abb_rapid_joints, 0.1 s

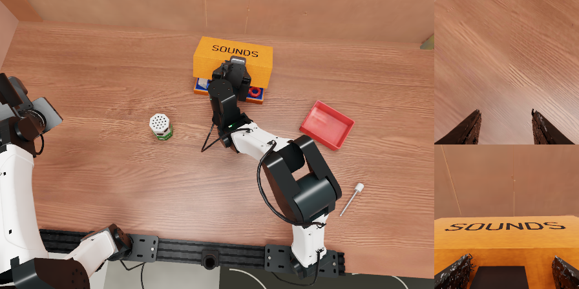R joints 35 120 69 36 40 11, 515 -29 146, 97 -11 -20, -12 -99 -2, 61. L joints 29 75 66 -43 -8 -9, 294 438 219, 48 41 -77, 65 -76 0, 38. Camera 56 -8 814, 32 2 -95, 7 -100 1
T_ROB_R: MoveAbsJ [35.2,120.5,69.0,36.2,39.8,11.4], vmax, fine, tool0;
T_ROB_R: g_MoveTo 60.6;
T_ROB_L: MoveAbsJ [29.0,75.2,66.4,-43.3,-7.7,-8.5], vmax, fine, tool0;
T_ROB_L: g_MoveTo 37.8;

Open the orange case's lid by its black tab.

T_ROB_R: MoveAbsJ [35.2,120.5,68.6,36.4,38.9,11.2], vmax, fine, tool0;
T_ROB_R: g_MoveTo 59.7;
T_ROB_L: g_MoveTo 37.2;
